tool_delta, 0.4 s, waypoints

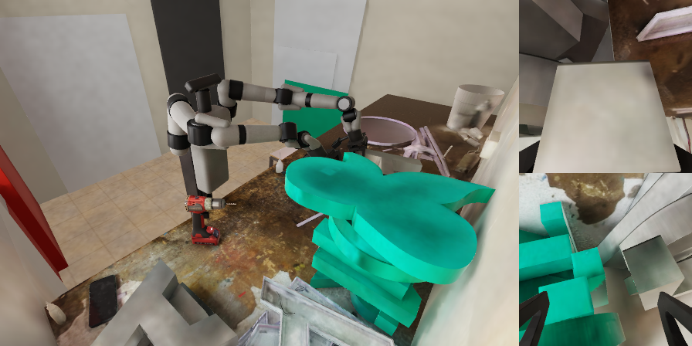R 271 542 768, 57 79 -23, 66 -27 71, 89. L 462 577 977, 44 88 -18, 44 -3 90, 49. Camera 804, 0 56 83, 100 0 0

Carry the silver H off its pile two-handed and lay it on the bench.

R483566479509502463501 L500500500500500500457
